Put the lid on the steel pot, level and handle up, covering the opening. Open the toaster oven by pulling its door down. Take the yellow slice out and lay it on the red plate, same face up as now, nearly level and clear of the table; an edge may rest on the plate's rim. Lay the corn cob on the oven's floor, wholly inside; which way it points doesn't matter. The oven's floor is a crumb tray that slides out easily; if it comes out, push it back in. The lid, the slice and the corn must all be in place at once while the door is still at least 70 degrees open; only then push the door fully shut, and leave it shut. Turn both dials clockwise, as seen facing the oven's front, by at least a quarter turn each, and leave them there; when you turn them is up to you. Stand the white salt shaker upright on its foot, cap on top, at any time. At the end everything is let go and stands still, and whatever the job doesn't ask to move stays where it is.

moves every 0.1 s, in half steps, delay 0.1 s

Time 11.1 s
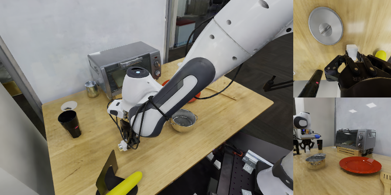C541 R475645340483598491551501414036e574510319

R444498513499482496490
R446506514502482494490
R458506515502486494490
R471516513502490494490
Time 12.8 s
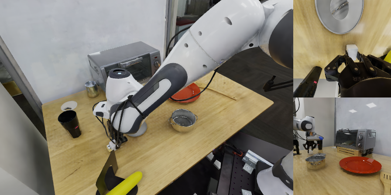C541 R462650342485598488560500420036e565519323

R505502504
R505502504
R505502504
R506502502
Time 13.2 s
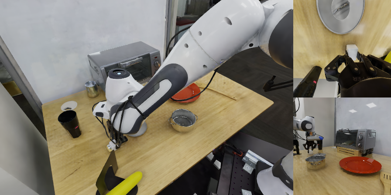C541 R462650343485598489561500421036e565520323

R504502501
hold
hold
hold
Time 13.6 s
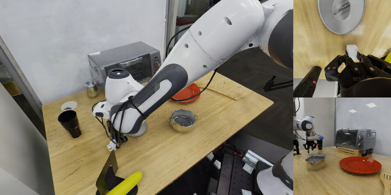C541 R463650343486598489562500421036e565520323

hold
hold
hold
hold
hold
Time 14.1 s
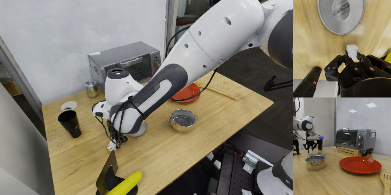C541 R463650343487599490561500421036e565520323

R502500499500502500522
R502500499500500500522
R502500499500500500522
R501500498499500502516
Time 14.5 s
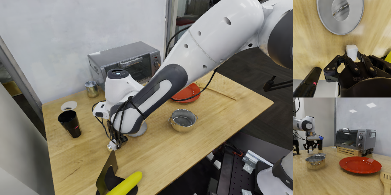C541 R463651343487599489561500420046e565520323

R500496500499500502508
R498494499
R498492499
R499492498
R497492497
R497492497
R499492498
R499494498
R499494498509500490500
R498494499519500478500
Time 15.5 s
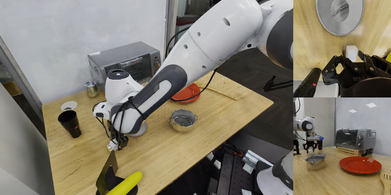C541 R463651343488599489560499420058e565520323

R496492499528500468500
R488492497533500465500
R484494498533500464500
R481496501534500462500
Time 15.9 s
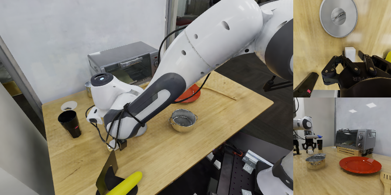C541 R466651343502600499561498420058e562522319

R480498505534500462500
R478500506533500464500
R478500504533498464500
R476500504533498464500
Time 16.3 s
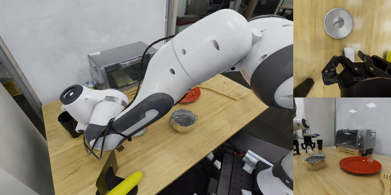C541 R467650343526595517560498420058e554531312

R475500501533498464500
R473500499533498464500
R472502496533498464500
R466504497530496469500
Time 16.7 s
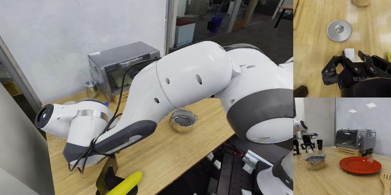C541 R468649344546583532559498420058e546545307

R467506493523496475500
R461506491513494489500
R447494489506490502500
R444480484498488508500
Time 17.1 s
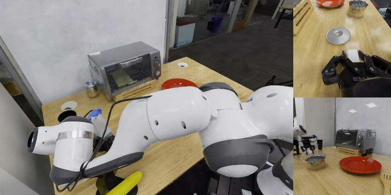C541 R470652345559570540557499418058e541567305

R464482486496490505500
R475492487495490503500e499522496
R483498487496490501500
R487498488494492500500
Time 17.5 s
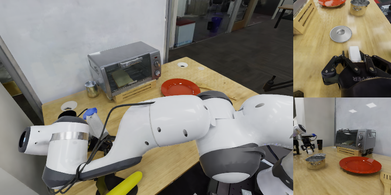C541 R465650345557571542558502418058e540574305

R489498489494492498500
R487496488494492500500
R487498488494490500500e500504494
R487498486494490500500
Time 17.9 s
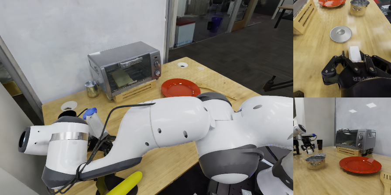C541 R465650345557571542557502418058e540575305

R487498486494490500500e500498494
R487498486494490500500e500498494
R488500484494492500500e500498494
R488498484492492500500e500498494
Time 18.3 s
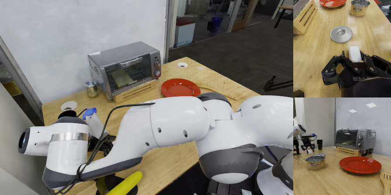C541 R465650345557570543558502419058e540575305

R488498484492492500500
R488500482492492500500
R488500478492492500500
R488500476492492500500
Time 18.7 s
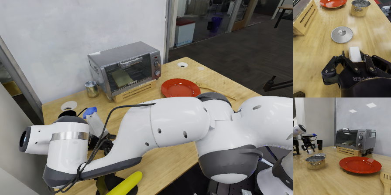C541 R465650347557570543558503419058e541575305

R488500476492492500500e500494492
R489500474492492500500e500492492
R488500476492492500500e500492492
R488500476491492502500
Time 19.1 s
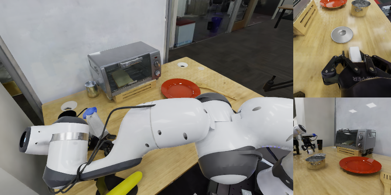C541 R465650347557570543558503419058e541576305

R488500476491492502500e500492494
R488500476491492502500e500492494
R488498478491492502460e499492496
R489496480491494502460e499490496
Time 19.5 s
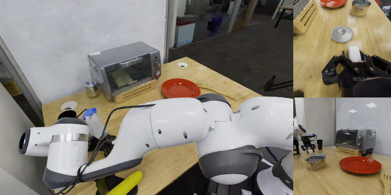C541 R465650346557570543559502419057e541576305

R489494480493496502460e499490496
R489492480493496502460
R489492478493496502462
R489492478493496502464
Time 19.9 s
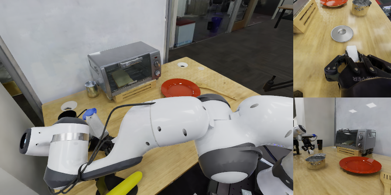C541 R465651346557570543559502420036e541576306

R489492478493496502464
R489492478493496502464
R489492478493496502490
R491492481495496503490
R492492485
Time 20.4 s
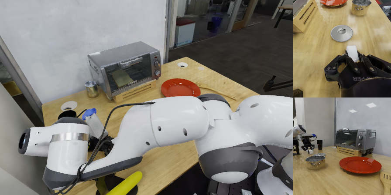C541 R465650345556571543560501420036e541575305

R497496489e499494496
R500502494e501498498
Re501502498
R498496506494500507490e504438501
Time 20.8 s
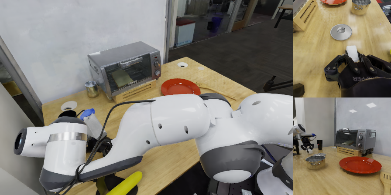C541 R464649343555572542560500420036e541573305

R501492504490500512490e510388503
R506478502481500522490
R515466498475502530490
R527458493467504535490
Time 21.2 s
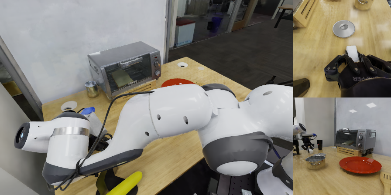C541 R458649344546579540562503422036e542564306

R555474488462506531490
R583508484461504527490
R599540482461502522490
R603554479461500522490
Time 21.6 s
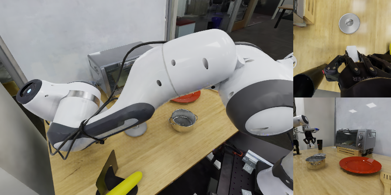C541 R451637346524593527561507421036e549540311

R593546480461498527490
R564518485463496535490
R544490490463496542490
R535478493465498542490
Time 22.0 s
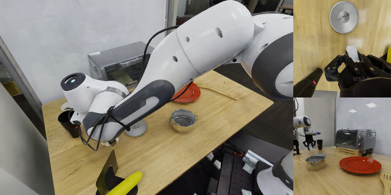C541 R459645344510599509560501420036e558526317

R530480496465498544490
R526486497467498545490
R523494498467498545490
R520500502469498543490
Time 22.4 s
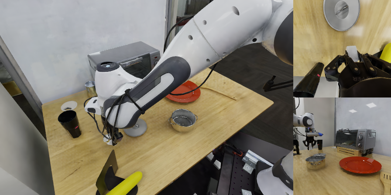C541 R460642342488599490560499420036e567518324

R517502505471498544490
R514502508471498544490
R512500510473500544490
R507502510473500544490
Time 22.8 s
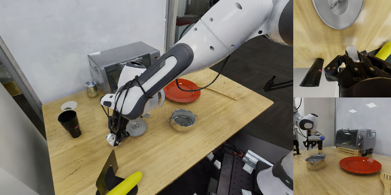C541 R461642341467590473560498420036e574516333

R503508513473500544490
R501514513471500544490
R496522515478502535490
R493526517485502525490
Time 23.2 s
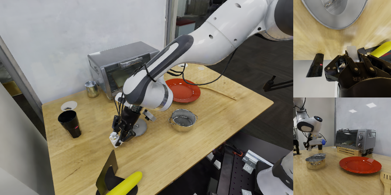C541 R463642340450577459561498421036e581519345

R490524514493502517490
R487522509497502510490e504538538
R485520508500504506490
R487518511502504507490
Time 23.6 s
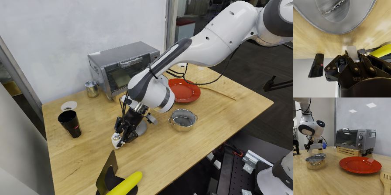C541 R463645340445570455561498421036e584524354

R491516516503502505490
R493514519
R494510521
R494508521
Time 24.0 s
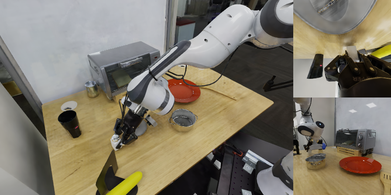C541 R463646339444570455561498421036e583526355

R494508521
R494508521
R494508521
R494508521
R495508517
R495508511
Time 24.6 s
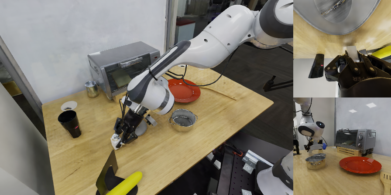C541 R462646341443570456561499421036e584526355

R496506505
R498502501
hold
hold
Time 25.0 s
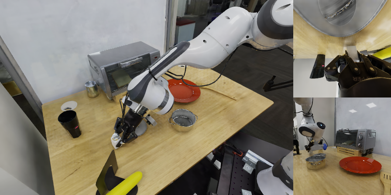C541 R462647342443569456560500420036e584527356

hold
R498500499500500500522
R498500499500500500522
R498500499500500500522
R498500499500500500516
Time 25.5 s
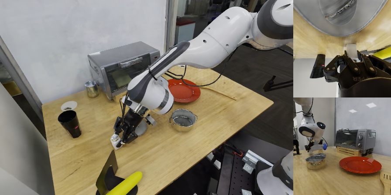C541 R462647342443569456560500420046e584527356

R500502500500500500507
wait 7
R512480510
R522462517
R535440524501502498500
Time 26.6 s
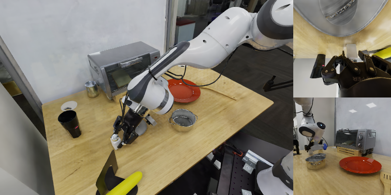C541 R462646343442569456560500420058e584527356

R547426526
R557408520501508488500
R560394515502516480500
R560386508500528469500
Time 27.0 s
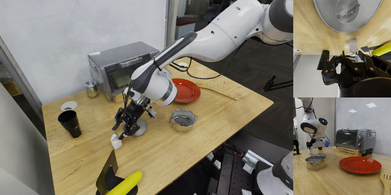C541 R464637349440569458558501419058e589521354

R559380504502536463500
R559404506503540459500
R559430512504544455500
R557466518504544455500
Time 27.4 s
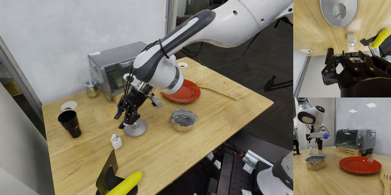C541 R467622351444576467544494411058e592509340

R552492523502546455500
R549510526502546457500
R544516529501548459500
R540516528501548461500
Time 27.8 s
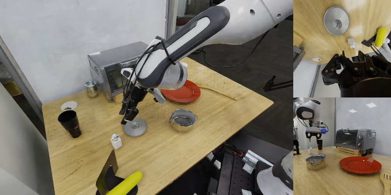C541 R471621355455587480523490403058e591504330

R536512527501548461500
R532506528501548461500
R529502531502550463500
R526502532502550463500
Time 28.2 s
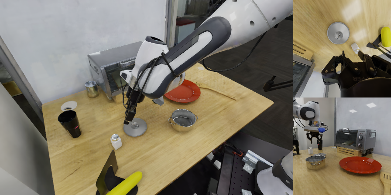C541 R475625359466593489503489401058e589504328

R524504532502550463500
R524516534502550463500
R521526537502550463500
R517538534500542469500
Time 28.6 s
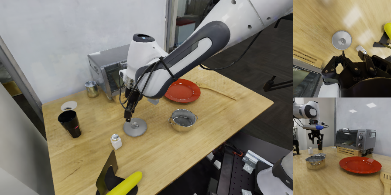C541 R479627364483599497477493403058e586506327

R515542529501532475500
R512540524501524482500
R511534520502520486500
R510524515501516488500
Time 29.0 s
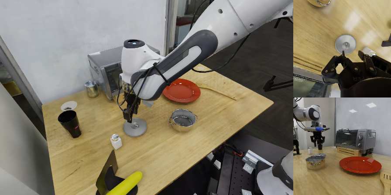C541 R481634368493600499464496407058e581509329

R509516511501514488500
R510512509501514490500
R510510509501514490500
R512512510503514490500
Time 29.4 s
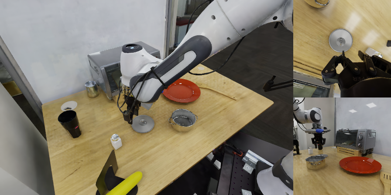C541 R481638369496600499460497408058e579511331

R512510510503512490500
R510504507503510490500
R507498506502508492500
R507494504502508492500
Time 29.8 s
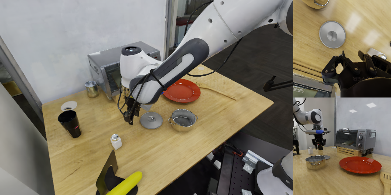C541 R482640370497600499458498409058e578512331

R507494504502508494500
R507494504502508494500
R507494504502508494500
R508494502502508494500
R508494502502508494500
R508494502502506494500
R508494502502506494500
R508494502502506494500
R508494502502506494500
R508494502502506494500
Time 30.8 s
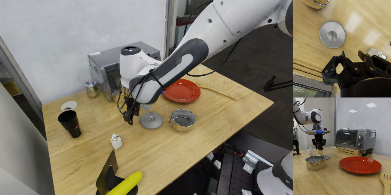C541 R482640370498600499457498410058e577512331

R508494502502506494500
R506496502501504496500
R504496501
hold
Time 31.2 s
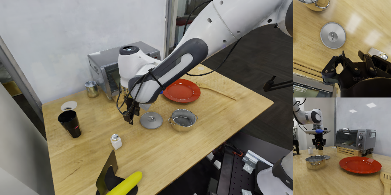C541 R482639370500600500456500410058e577512331

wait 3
R530502512
R555506526
R558506524
R572506526499494502500
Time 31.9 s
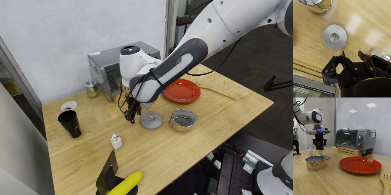C541 R485640373501600500454501411058e578512331

R570502524499492504500
R570500524501492504500
R554496513500492506500
R545494509500492506500
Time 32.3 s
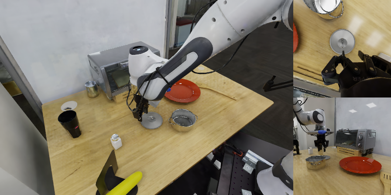C541 R494642378503600500454501411058e580511332

R540494505500492506500
R538496504500494506500
R536496506500494506500
R532496505500494506500
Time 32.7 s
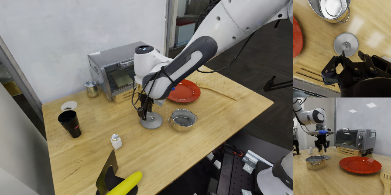C541 R499642379503600500455502411058e583509332

R530496504500494506500
R528496504500494506500
R528496504500494508500
R524494503500494508500
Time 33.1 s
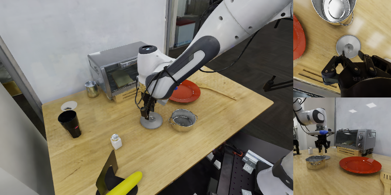C541 R501643381503600500456502410058e584509332

R519494499498494508500
R514492496498496506500
R510492494498496506500
R508492492498496506500
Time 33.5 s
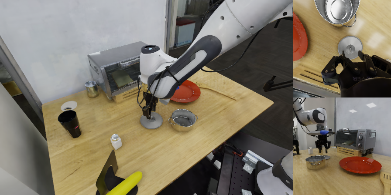C541 R503643382503600501456502410058e585508332

R508492492498496506500
R508492492498496506500
R508494492498496506500
R506494493498496506500
R505496495498498506500
R502496494
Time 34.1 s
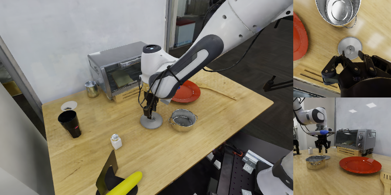C541 R504642382502600501458502409058e586508332

R499498496
R499498496
R499498496
R499500496
R499500496
R499500496
R499498496
R497498495
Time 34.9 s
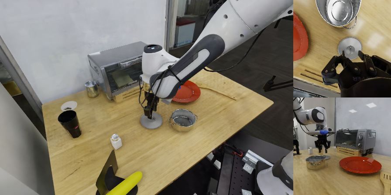C541 R505642381502600501458501409058e586507332

R499498496
R499498498
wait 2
R497500495
R497500495
hold
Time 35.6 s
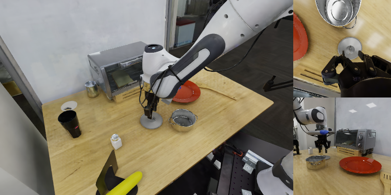C541 R505642381501600500458501409058e586507332

hold
hold
hold
hold
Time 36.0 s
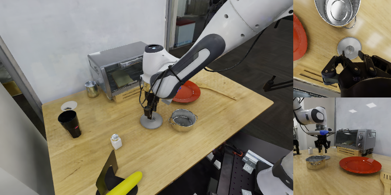C541 R504642381500600500458500409058e586507332

hold
hold
hold
R500510500500508500462
R500520500500514500462
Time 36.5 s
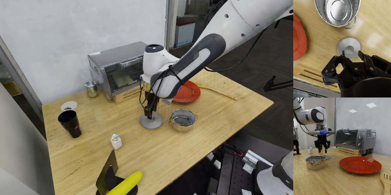C541 R504642381500600500458500409057e587507332

R500526500500514500464
R499532502501514498473
R497534503501510498483
R494536507501508498492
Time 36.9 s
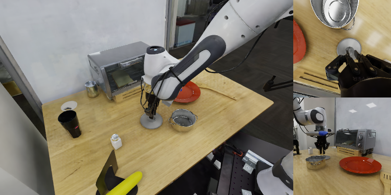C541 R505644380500600499455499411024e586507332

R494538507502508499500
R494536507502506499500
R494532507502506499500
R494530507502506499500
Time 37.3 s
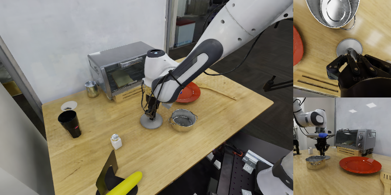C541 R505647380499600499454499411020e585508333

R494530507503506497500
R494528507503504497500
R494524507503504497500
R493520509
